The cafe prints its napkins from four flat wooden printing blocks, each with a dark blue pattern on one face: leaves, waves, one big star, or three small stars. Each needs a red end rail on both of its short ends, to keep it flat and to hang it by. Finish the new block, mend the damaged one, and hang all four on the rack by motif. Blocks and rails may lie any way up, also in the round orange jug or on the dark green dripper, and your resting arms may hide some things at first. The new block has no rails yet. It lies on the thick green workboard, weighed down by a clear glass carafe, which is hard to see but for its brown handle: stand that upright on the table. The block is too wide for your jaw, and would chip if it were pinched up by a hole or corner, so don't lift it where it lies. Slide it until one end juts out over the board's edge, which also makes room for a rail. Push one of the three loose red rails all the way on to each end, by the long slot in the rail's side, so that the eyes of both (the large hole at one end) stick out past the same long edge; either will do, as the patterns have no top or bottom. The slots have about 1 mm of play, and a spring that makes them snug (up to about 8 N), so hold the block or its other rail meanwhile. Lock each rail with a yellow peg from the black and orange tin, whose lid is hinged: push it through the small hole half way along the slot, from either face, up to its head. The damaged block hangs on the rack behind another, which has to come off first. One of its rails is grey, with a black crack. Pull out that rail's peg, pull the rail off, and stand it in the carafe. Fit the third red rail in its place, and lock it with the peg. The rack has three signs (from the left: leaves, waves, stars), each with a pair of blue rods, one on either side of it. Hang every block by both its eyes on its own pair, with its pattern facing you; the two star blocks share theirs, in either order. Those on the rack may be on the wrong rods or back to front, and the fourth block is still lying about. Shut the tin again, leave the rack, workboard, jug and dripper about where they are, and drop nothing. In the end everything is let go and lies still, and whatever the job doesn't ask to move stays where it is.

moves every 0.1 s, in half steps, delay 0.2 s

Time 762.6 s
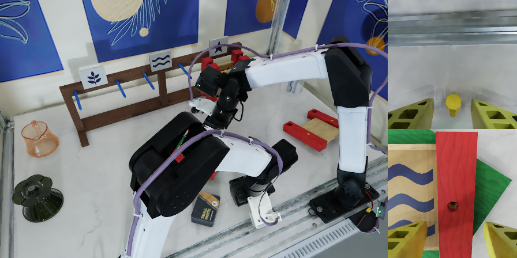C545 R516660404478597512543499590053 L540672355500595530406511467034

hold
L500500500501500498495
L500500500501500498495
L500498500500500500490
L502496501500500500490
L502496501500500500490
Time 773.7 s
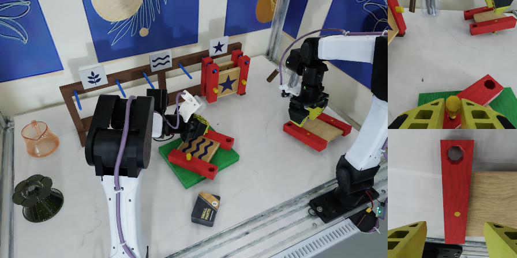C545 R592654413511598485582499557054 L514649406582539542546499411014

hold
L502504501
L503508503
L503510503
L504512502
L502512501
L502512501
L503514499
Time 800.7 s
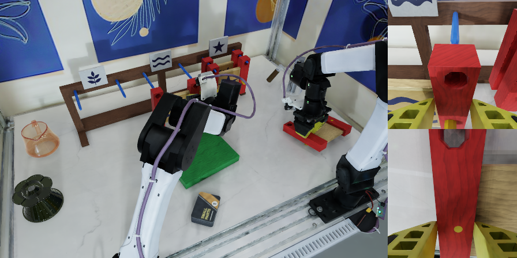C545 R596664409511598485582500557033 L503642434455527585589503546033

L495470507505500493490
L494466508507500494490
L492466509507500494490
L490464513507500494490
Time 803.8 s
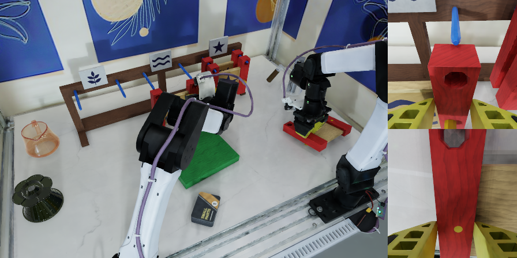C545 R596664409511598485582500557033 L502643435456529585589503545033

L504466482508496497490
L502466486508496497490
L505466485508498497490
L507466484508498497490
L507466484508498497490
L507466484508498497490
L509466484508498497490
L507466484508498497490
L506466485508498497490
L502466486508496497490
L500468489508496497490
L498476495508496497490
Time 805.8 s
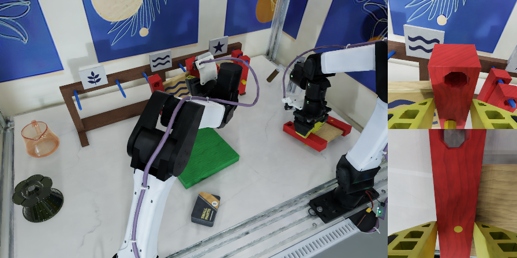C545 R596664409511598485582500557033 L503621433455514588587485547033

L501628503460506517490
L501628503460506517490
L501602503468506514490
L502576501475504511490
L503554499482504507490
L502532496489502504490
L503524493492502503490
L506514487495502502490
L511522481492502503490
L513528475489502504490
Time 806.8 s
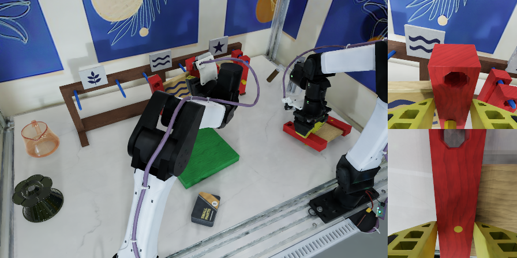C545 R596664409511598485582500557033 L503621433455514588587484547033

L508526477489502506490
L512522477489502506490
L513518480489502504490
L514518478489502506490
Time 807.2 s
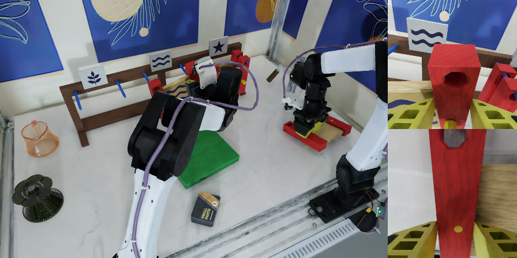C545 R596664409511598485582500557033 L503624432454515588587485548033

L511520479489502506490
L510524478477504512490
L507528479467506516490
L509522480467506516490
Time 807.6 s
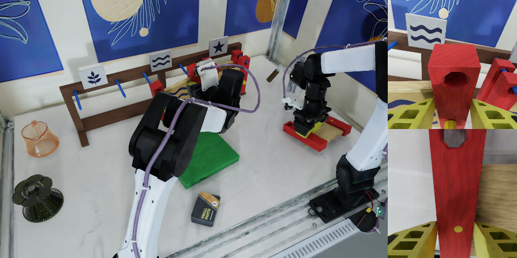C545 R596664409511598485582500557033 L504626431455516588587486547033

L509508484475506511490
L511490490487506505490
L515480491493506501490
L514476493496506500490
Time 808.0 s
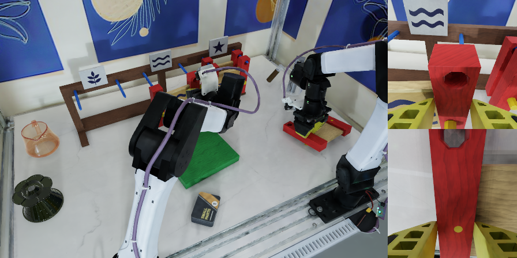C545 R596664409511598485582500557033 L503632429453524585587498548033

L516474494498506499490
L513476495
L511484496
L505498498
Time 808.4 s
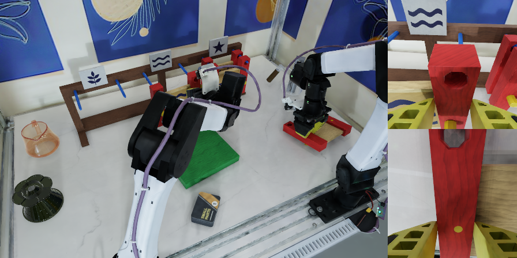C545 R596664409511598485582500557033 L504630428454525585588499547033

L500508500
L500510500
L500508500
L499506502
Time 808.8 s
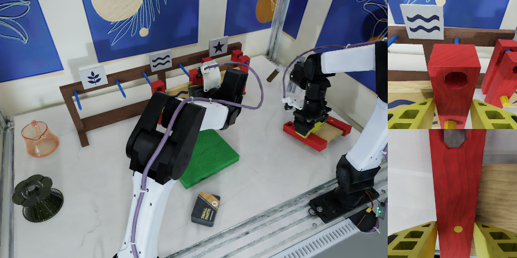C545 R596664409511598485582500557033 L505628428456526586589499546033

L499506502
L499506502
L499506502
L499506502
L499506502
L499506502
L499506502
L500504500
L499506502
L499504502
L500504500
L500504500
L500504500
L499518502498500504490
L498530504496502505490
L498544504496504505490
L500558504492506508490
L500568504491506511490
L497568507489506510490
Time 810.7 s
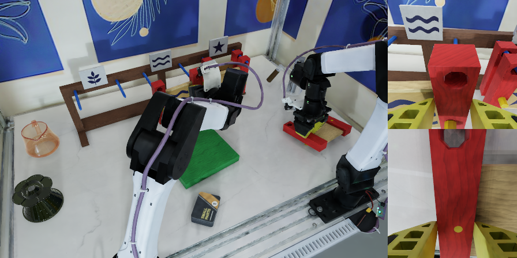C545 R596664409511598485582500557033 L506628428456525587589497546033

L496554505492506509490
L492540508492504508490
L486530511494502508490
L483530514494502508490
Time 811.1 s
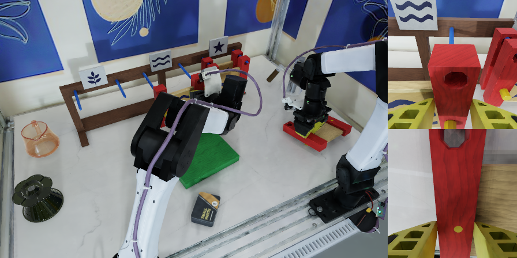C545 R596664409511598485582500557033 L507634429458525587590500544033

L484528517492502508490
L487524520495502507490
L489518521496502505490
L492514518496502505490
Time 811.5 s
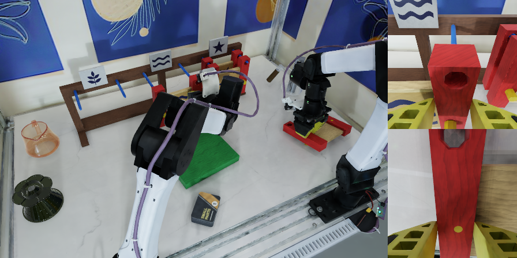C545 R596664409511598485582500557033 L505636431458526587590501544033

L494510513
L496510509
L497512507496502505490
L497512507496502505490
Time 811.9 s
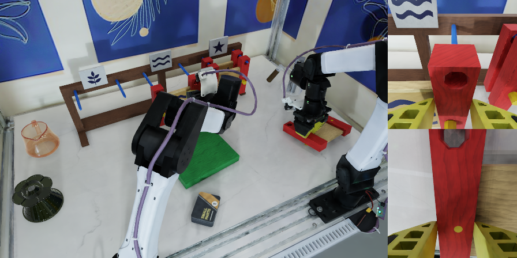C545 R596664409511598485582500557033 L504636432458526587590501544033

L497512507496502505490
L498512505
L497510503
L499504502
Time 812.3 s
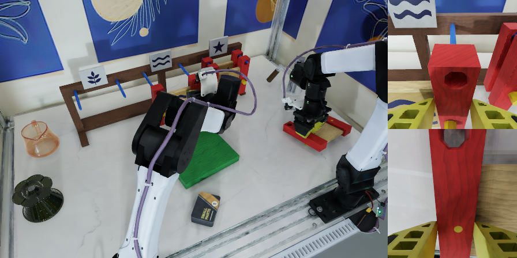C545 R596664408511598485582500557033 L504637433458526587590502543033

hold
hold
hold
hold
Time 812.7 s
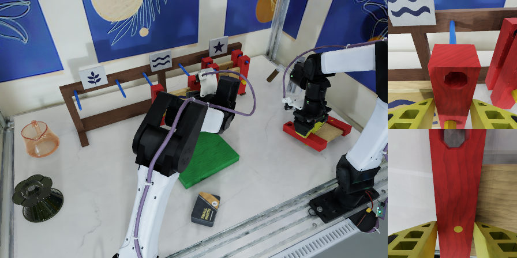C545 R596664408511598485582500557033 L504638433458527587590504543033

L498500504
L496500505
L494502508
L493502510502498501490
L493502510
L494502508
L496498505
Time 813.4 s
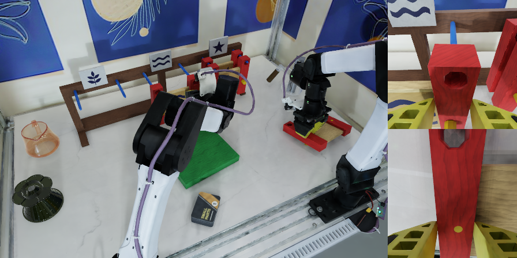C545 R596664409511598485582500557033 L503638434458527586590504543033

L498494505
L500492504
L501494503
L501496503
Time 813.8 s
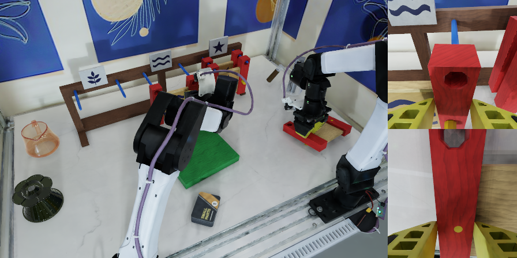C545 R596664409511598485582500557033 L502639435457527586590505543033

hold
hold
hold
L498498505
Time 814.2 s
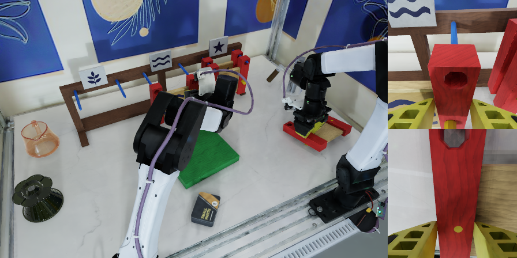C545 R596664409511598485582500557033 L502638435457526586590504543033

L495498511
L493500512
L492500514
L492498514
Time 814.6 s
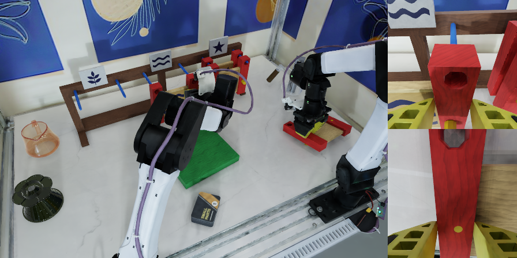C545 R596664409511598485582500557033 L502638436457526587590504543033

L494498513
L494498513
L494500513
L495500511
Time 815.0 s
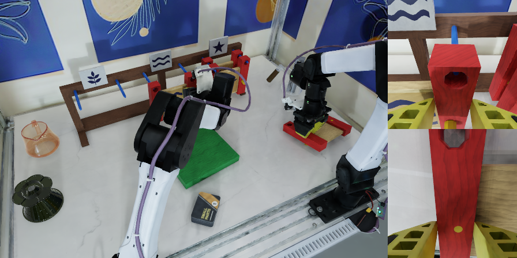C545 R596664409511598485582500557033 L500638439457526587590503544033

L493500512
L493500512
L493500510
L493500512
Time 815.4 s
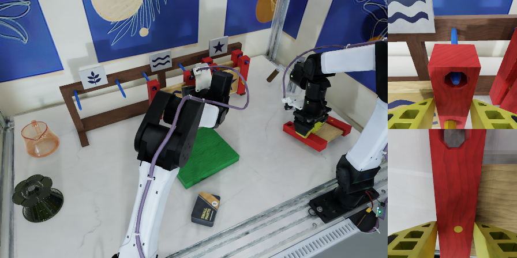C545 R596664409511598485582500557033 L500638441457525587590503544033

L493502512
L495502511
L493504512
L493506512
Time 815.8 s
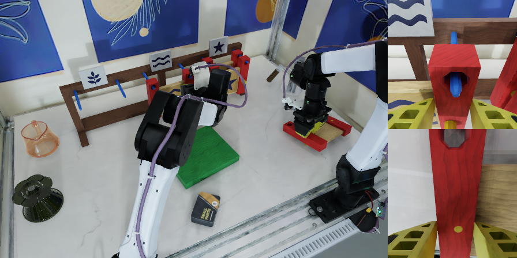C545 R596664409511598485582500557033 L498637443457525587590502544033

L493506510
L496508505495502502490
L498508499495502502490
L501508498495502502490
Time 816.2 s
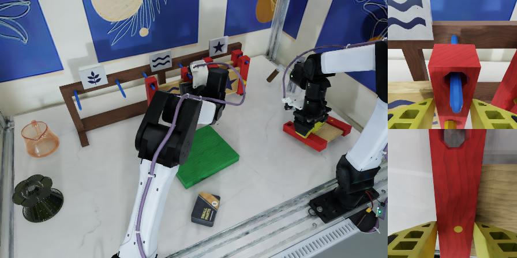C545 R596664409511598485582500557033 L497637445457524587590502544033

L501508498495502502490
L501508498495500502490
L501506498
L501506498
L501504498
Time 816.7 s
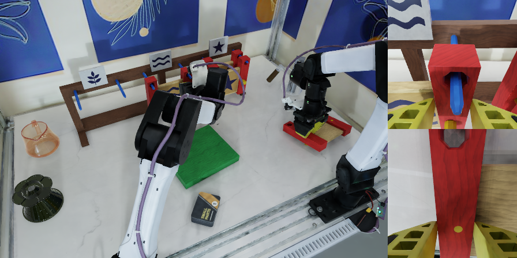C545 R596664409511598485582500557033 L497638445457525587590502543033

hold
hold
hold
hold
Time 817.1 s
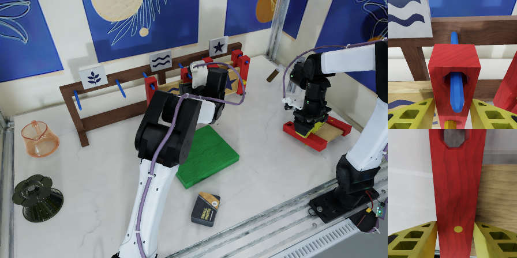C545 R596664409511598485582500557033 L497638445457526587590504543033

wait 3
L500500500500500500520
L500500500500500500520
L500500500500500500517
L499508497
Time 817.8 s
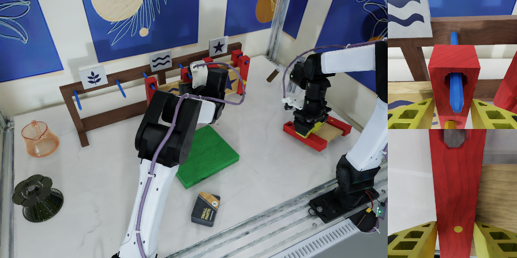C545 R596664408511598485582500557033 L497638445457526587590504543042

L498512495
L498512495
L498512495
L498512495
L498512495
L498512495
L500510496
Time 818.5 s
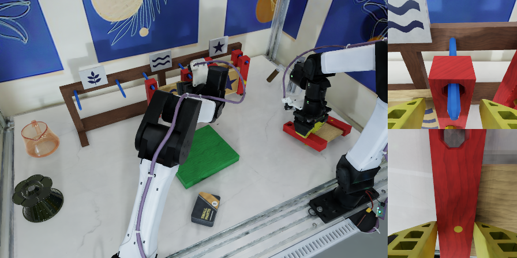C545 R596664408511598485582500557033 L497637446457525587590503543051

L499504497
hold
hold
hold
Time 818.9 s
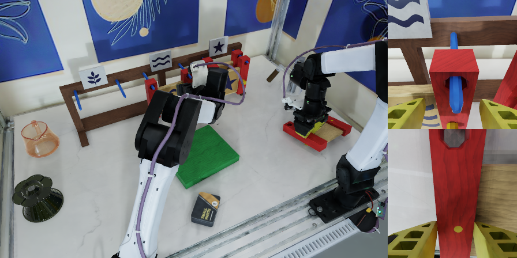C545 R596664408511598485582500557033 L497638445457526587590504543051

R500480500 L507494484
R500460500 L516490468
R498442499 L520482454
R495430498501496503490 L529454449506500496500
R478430490501484513490 L526428446510510491500
R462432483499474523490 L516422444511518490500
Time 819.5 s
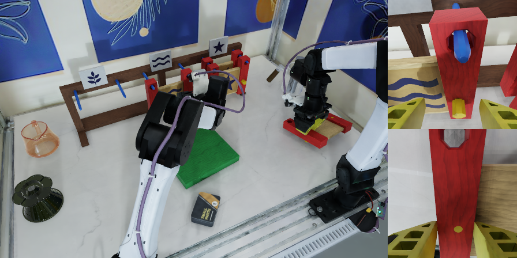C545 R595660410510598485582500557033 L498645440457530585590510543051

R446442479498464530490 L502434451510530487507
R435452478498458534490 L504446465511542485507
R431460478499454537490 L506456481511550485500
R430464480500454539490 L506458492515556487500
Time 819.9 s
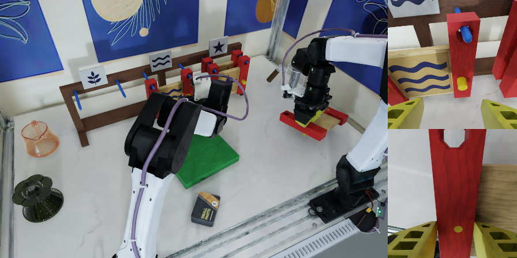C545 R590652409503599486575507566033 L500641429464532588593508535056

R427464483502452540490 L512452497519560486500
R424462484504452541490 L519446495522562485500
R422462483504452541490 L524436491525564487500
R420462483503452543490 L524428484529566489500
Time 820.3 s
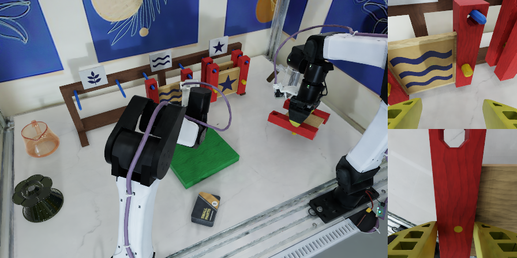C545 R581649406490598483557520580033 L496644425484534593599502516057

R421464481503452543490 L522422475531566494500
R419466480502452545490 L520420465532566497500
R420468478502452545490 L518420453533566499500
R419470480503452547490 L518420444534566502500
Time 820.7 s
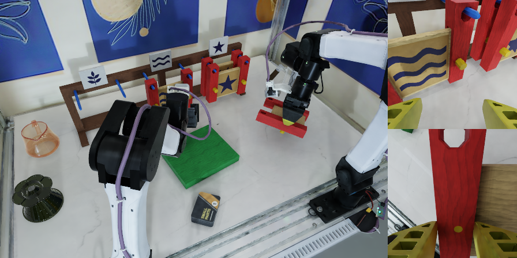C545 R572645404479596480534527590033 L493643421509531595600496492057

R417472479503452547490 L517422436535566504500
R417472481503452549490 L517424427537566505500
R415474485503452549490 L515426417539564506500
R414474486504452552490 L512430407541564507500
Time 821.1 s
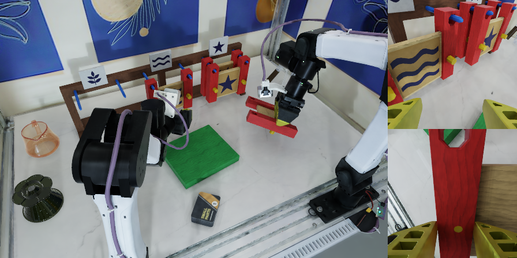C545 R564642399468591474508530595033 L490640413532524592595495468057

R429478493503464543490 L518436429534550506500
R433478494505468544490 L519440426536548507500
R430478496507468544490 L516444418536546507500
R432478496505470544490 L508452416534542506500
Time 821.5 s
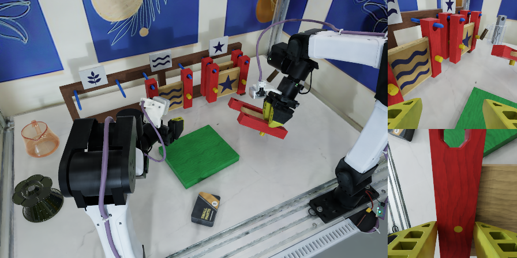C545 R556640396461586466485530594033 L488637402551515585586499449057

R424478493505466548490 L509452440530532507500
R418476493505464554490 L520452465525526507500
R413476488507460560490 L521458477521520507500
R408474486507458564490 L516464483517514505500
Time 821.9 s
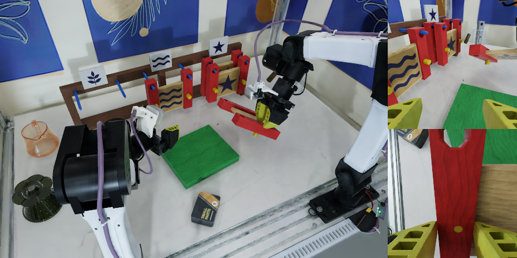C545 R551640394456581461469527591033 L487635394561509579579503439057

R406474485506458566490 L513470486514512504500
R406474485505460568490 L510472487512510503500
R408478481505462568490 L509478489509508504500
R413478479504466565490 L505486493507504503500
